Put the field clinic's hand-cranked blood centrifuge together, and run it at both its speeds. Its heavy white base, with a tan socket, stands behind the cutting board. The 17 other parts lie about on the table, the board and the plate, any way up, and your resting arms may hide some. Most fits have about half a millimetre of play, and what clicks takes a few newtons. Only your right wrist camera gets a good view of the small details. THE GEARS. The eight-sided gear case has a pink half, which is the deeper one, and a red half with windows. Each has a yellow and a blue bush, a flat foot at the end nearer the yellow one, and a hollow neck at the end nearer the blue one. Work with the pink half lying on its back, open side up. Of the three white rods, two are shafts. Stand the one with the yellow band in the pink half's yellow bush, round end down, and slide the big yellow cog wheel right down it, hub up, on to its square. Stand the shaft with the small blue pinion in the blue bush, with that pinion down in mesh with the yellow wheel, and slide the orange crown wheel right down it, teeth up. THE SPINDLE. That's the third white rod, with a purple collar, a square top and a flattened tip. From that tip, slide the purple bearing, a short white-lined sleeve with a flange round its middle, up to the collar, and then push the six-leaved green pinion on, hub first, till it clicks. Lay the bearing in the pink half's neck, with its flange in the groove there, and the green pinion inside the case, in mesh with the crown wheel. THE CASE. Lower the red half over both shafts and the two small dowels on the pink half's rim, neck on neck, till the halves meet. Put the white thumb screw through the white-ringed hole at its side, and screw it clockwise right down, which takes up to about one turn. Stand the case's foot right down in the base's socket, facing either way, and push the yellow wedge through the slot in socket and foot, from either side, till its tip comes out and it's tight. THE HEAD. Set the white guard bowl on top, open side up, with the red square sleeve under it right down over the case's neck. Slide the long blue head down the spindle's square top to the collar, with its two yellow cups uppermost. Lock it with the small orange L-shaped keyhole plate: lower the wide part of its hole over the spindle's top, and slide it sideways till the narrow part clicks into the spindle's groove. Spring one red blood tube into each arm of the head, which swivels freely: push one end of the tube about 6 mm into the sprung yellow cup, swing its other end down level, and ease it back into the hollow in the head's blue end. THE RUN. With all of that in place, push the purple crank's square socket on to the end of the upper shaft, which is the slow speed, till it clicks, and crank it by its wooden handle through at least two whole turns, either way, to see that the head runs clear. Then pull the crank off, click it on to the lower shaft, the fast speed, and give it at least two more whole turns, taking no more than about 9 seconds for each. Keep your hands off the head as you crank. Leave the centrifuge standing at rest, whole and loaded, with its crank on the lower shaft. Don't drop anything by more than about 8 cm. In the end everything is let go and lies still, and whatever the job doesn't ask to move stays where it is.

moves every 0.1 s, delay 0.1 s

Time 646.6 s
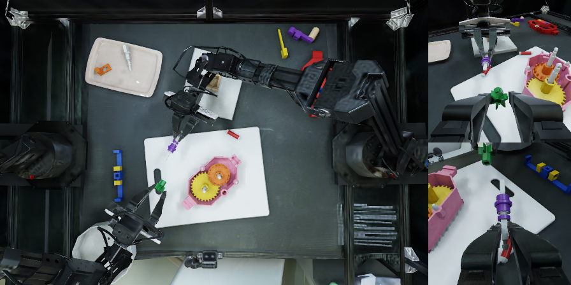C588 R476659256458533416412505546006 L466650226547543577414501551023

L498505522509495497490
L498507520507497499490
L499508518506498500490
L499507517506498500490
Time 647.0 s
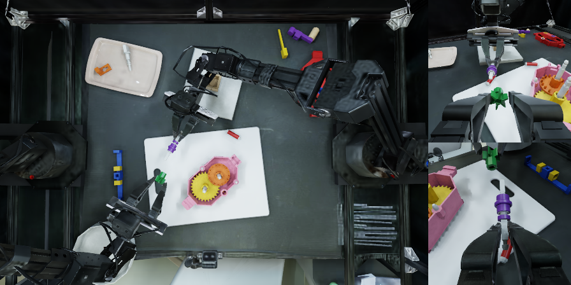C588 R476659256458533416412505546006 L466650231545536582412504547023

L498507513505498500490
L498508513505499501490
L499508513505499501490
L499509514505499502490
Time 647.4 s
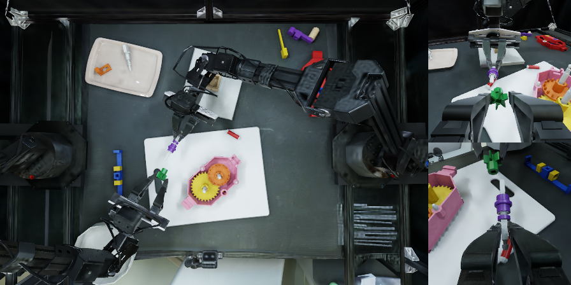C588 R476659256458533416412505546006 L467650233544534583411505546023

L498508511504500502490
L497507509504500502490
L496506507504500502490
L497505507504499502490
